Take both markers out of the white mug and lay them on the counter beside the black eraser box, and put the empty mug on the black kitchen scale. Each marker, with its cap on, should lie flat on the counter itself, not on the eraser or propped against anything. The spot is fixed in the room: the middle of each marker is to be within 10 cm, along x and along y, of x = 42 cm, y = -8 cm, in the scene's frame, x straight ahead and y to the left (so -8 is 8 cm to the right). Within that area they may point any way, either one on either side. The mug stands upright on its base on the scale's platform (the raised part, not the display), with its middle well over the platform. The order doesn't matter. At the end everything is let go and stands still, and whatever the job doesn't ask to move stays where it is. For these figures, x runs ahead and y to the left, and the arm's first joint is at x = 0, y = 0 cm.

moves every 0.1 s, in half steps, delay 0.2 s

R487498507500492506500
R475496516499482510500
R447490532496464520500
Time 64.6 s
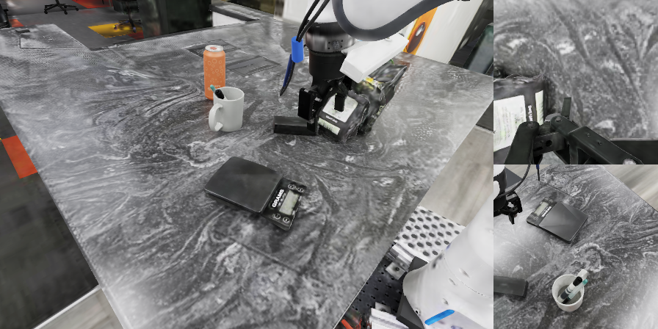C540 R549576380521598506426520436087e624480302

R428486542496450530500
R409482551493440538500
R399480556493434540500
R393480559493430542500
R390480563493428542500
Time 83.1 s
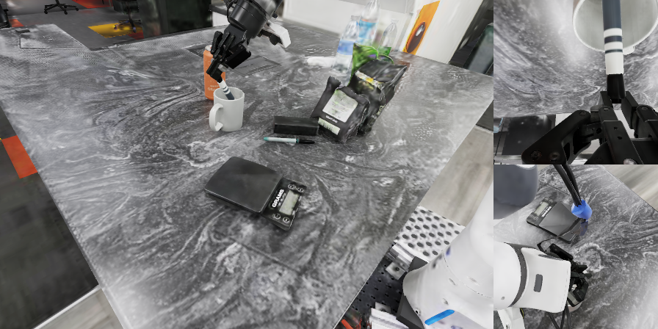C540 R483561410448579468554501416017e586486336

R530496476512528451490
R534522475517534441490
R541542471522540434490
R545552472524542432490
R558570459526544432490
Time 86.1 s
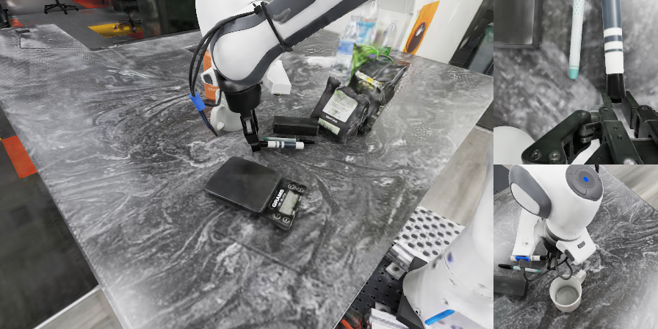C540 R513601389529596501503500400017e583485327

hold
hold
hold
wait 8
R496500502
R496498502
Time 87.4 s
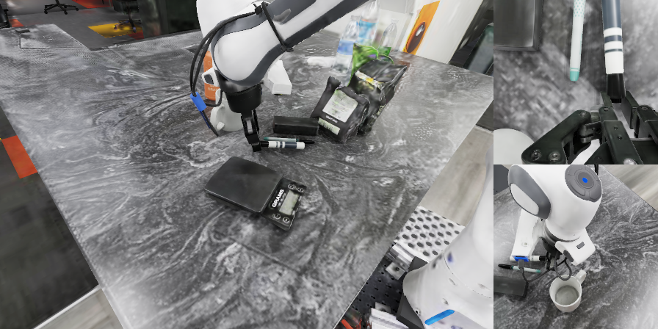C540 R513601389530596501504500400017e583485327

R496498502
R496498502
hold
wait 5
R502498498500500500515
R502498498500500500515
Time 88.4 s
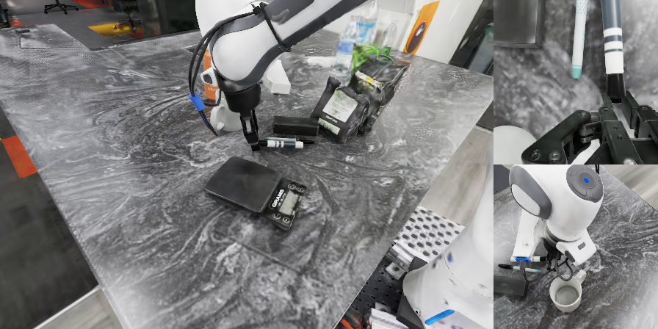C540 R513601390530596501504500400017e582485327

R500478498500500500515
R500458500500500502507
R494420505498496504500
R489386511497492508500
R478358526497484516500
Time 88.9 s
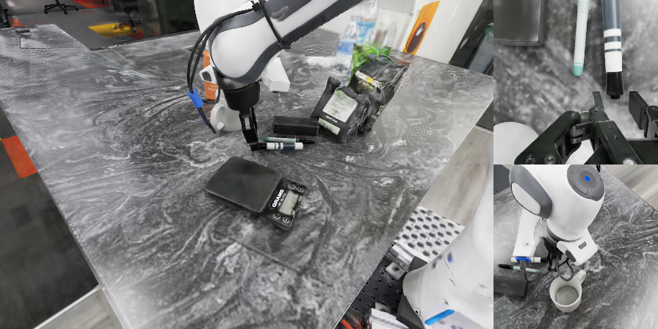C540 R512598390529596502504500400032e584485327

R469346540494478524500
R461362553494474528500
R457384561489472531500
R456432565489472531504
R458468569490472529500
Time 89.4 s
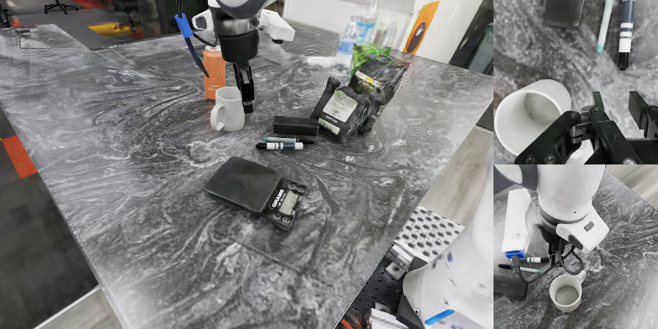C540 R504573399515599504519501402032e589483327

R465504555492478521500
R470526544495486516500
R478528524497492510500
R483520513498496506500
R487508507
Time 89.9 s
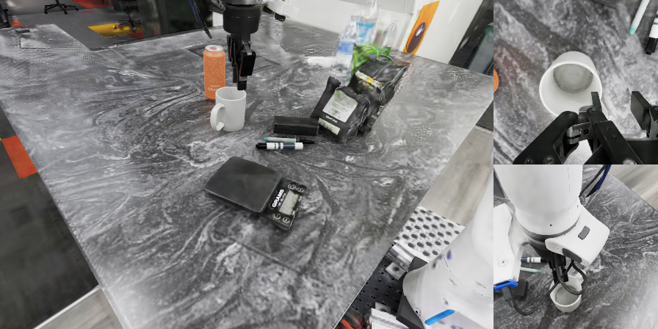C540 R500570408502600501531500405036e588483329

R490502505
R492498503
R492500503
R494502503
R496502502
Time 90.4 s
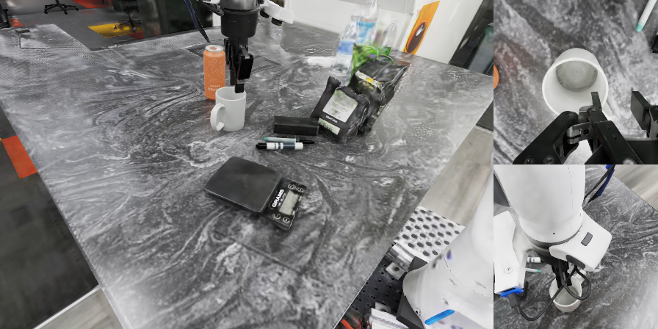C540 R499571408501600500532500405036e587484329

R496502500
R496502498
hold
hold
hold
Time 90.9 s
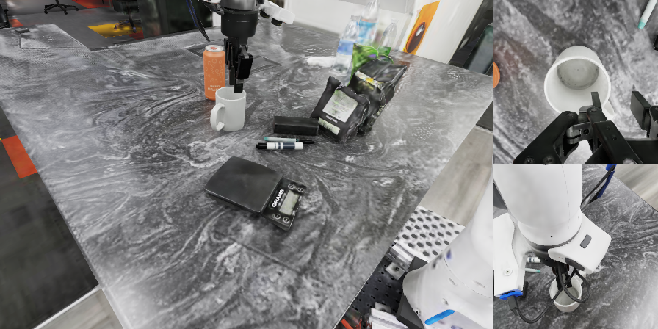C540 R498571408500600500532500405036e586484330

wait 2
R502522500
R502544500
R502566498
R504584496
R506578495
R509566493
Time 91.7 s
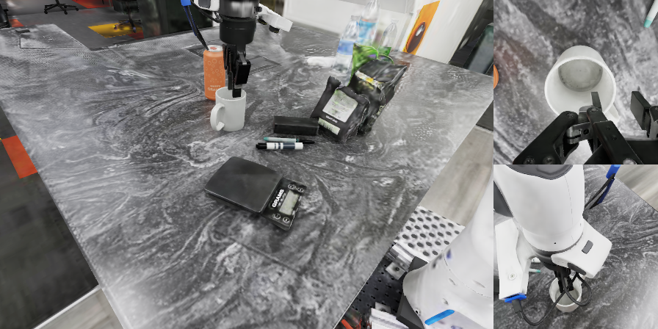C540 R497579409500600500532500405036e584485331

R509540493
R509518491
R509504491500500502493
R509500491500500502493
R509500489500500502491
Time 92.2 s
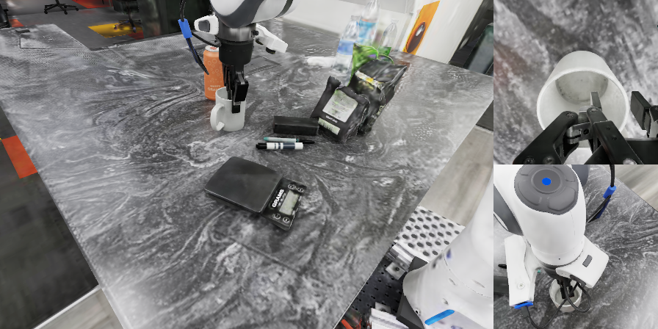C540 R497586410501600500531500405031e582486331

R509500489
R509498489500500502492
R509496489498500502495
R507494491500500502477
R502494494500498500480
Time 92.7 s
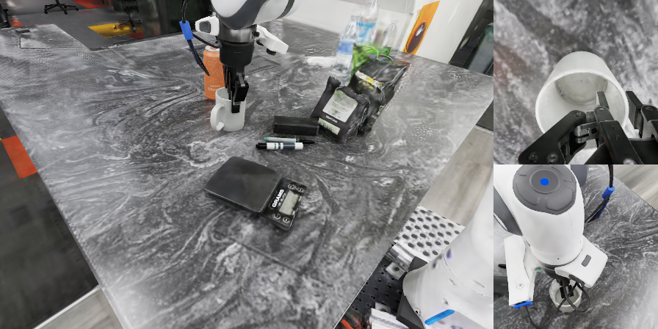C540 R498586409500600500531500405020e583486331

R500498496500498500483
R500500500500500498492
R502502502500500498494
R502502502500500498494
R502502502500500498494
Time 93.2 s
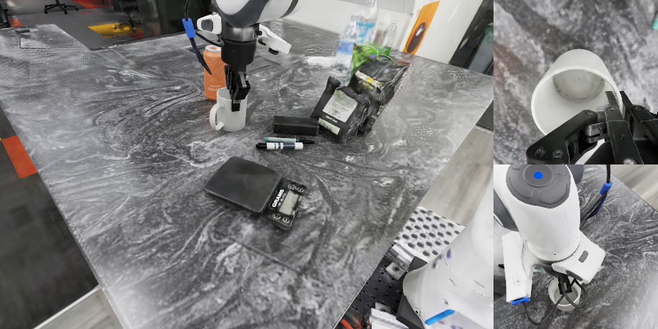C540 R498585408499600500532500405007e584485331

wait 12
R507486485
R513472467
R518448423
R524426386
R521414343501502506493
R521410317501502508494
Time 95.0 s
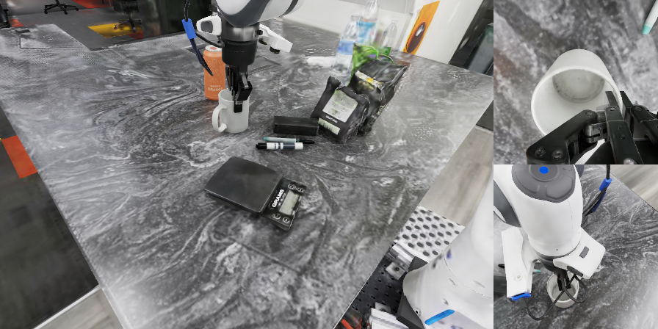C540 R500584403504600499533498406007e588484328

R526422304501502510493
R533438302501502510494
R538458310503504510493
R541472317503504508494
R537486345503504508494
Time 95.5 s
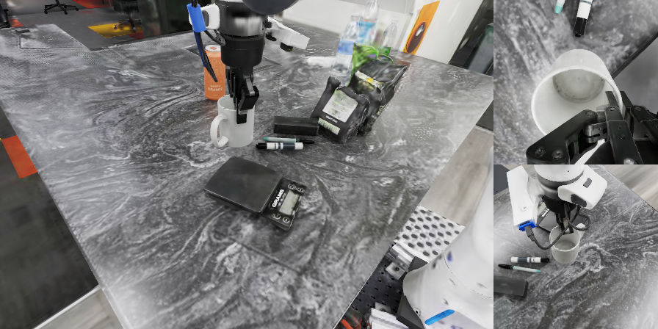C540 R503574366504600498533497406007e606479319

R533496370503504508493
R523506412503504510494
R515514443503504510493
R504518470503504512493
R497520484503504512494
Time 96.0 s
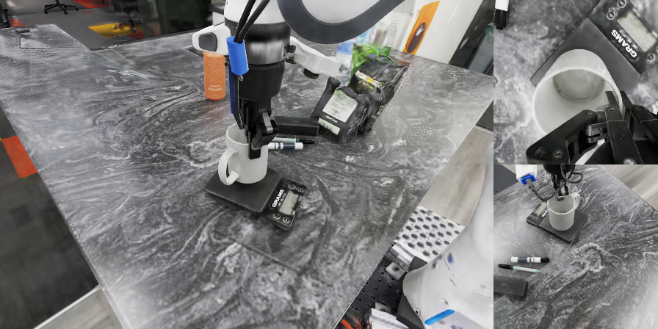C540 R509576346505600499533497406007e616478315

R491510489503504512493
R493508491503504510493
R493506491503504508493
R493506491503504508493
R491506491503502508493
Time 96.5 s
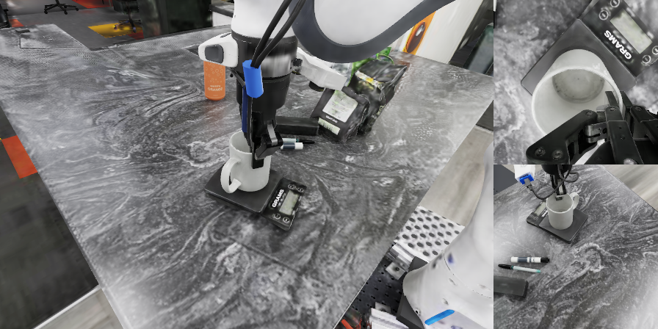C540 R509578345503600499533498406007e619478315

R493506491501502508493
R495504494501502506493
R497504494
R497504494
R498502496
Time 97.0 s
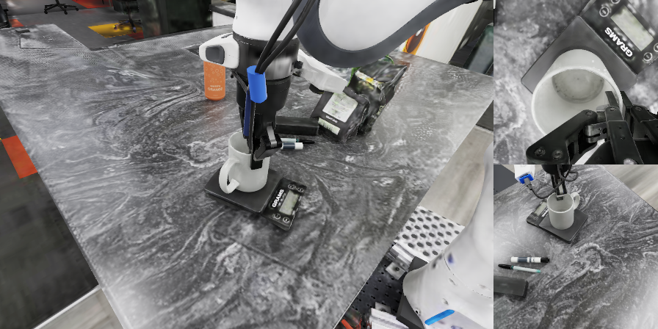C540 R508578345501600500532500405007e619478315

R498502496
hold
hold
hold
R500500498500500500528
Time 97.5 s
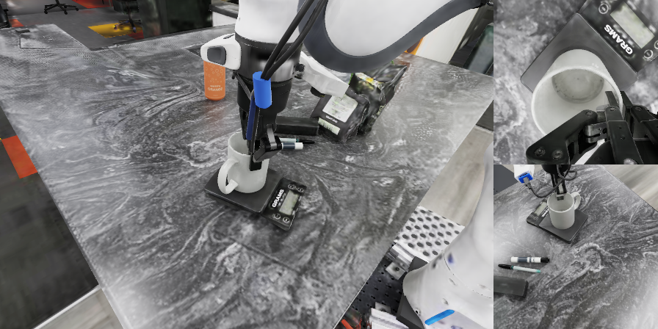C540 R508578344500600500532500405007e620478314

R500500498500500500528
R500476500500500500526
R496448502500500500517
R496410504500500500508
R498378504
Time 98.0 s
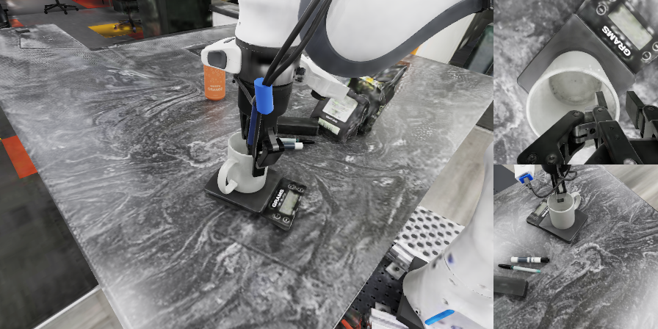C540 R508578343500600500532500405035e621478314

R500380504
R502394504
R504430504
R504458504
R504474504
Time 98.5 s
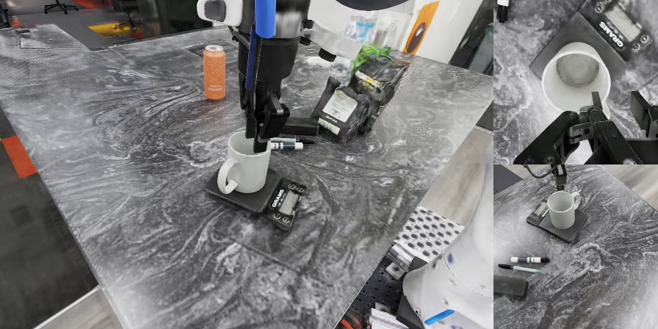C540 R508563343499600501533501405035e624479314

R504480504
R502482504
R500488504
R498494504
R498500504
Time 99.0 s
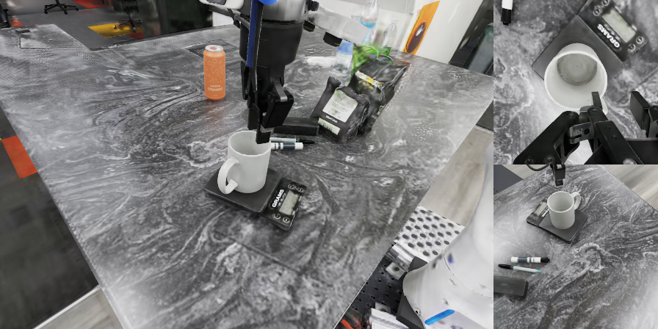C540 R508560344500600500532500405035e624479313

R498502504
R500504504
R500502504
hold
hold
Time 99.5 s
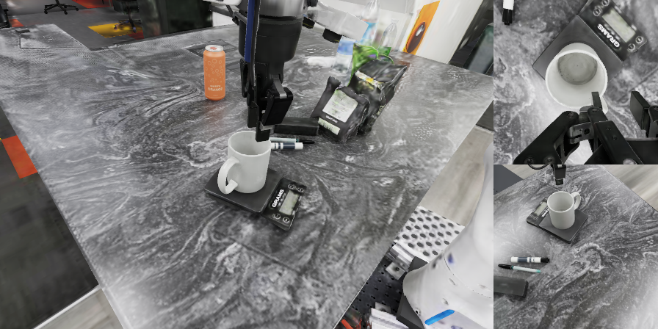C540 R508560344501600500532500405035e624479314

hold
hold
hold
hold
hold
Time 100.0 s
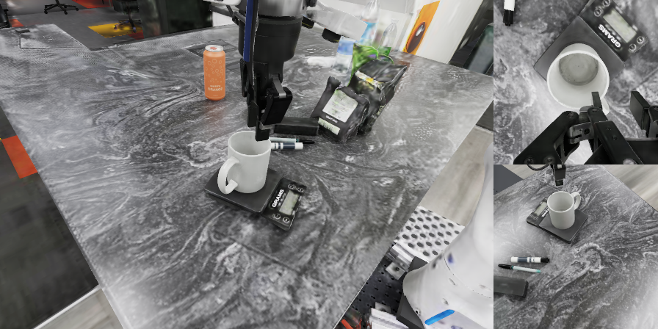C540 R508560344501600500532500405035e624479314

hold
hold
hold
hold
hold
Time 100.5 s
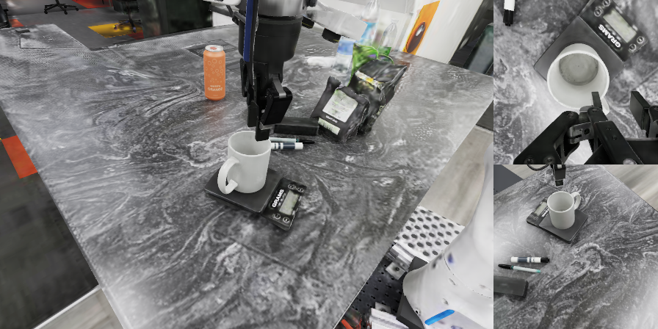C540 R508560344501600500532500405035e624479314

hold
hold
hold
hold
hold
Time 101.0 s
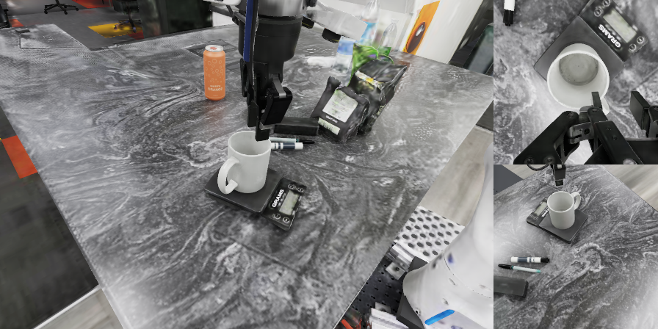C540 R508560344501600500532500405035e624479314

done
